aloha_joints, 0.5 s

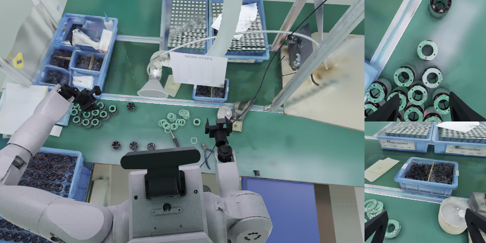R joints 30 -4 -3 127 -3 -25 1, 452 -248 176, 94 0 -33, 1 -100 2, 89. L joints 64 66 -84 -83 27 25 55, 608 387 161, 13 -34 -93, -94 -34 -1, 55. Camera 39 -44 1306, 35 -2 -94, -9 -100 -1
[1.112, 1.155, -1.459, -1.455, 0.472, 0.436, 0.958, 0.61, 0.531, -0.061, -0.056, 2.209, -0.058, -0.445, 0.012, 0.99]

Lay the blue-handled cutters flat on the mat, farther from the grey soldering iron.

[1.113, 1.149, -1.466, -1.449, 0.469, 0.448, 0.975, 0.62, 0.531, -0.061, -0.056, 2.209, -0.058, -0.445, 0.012, 0.99]
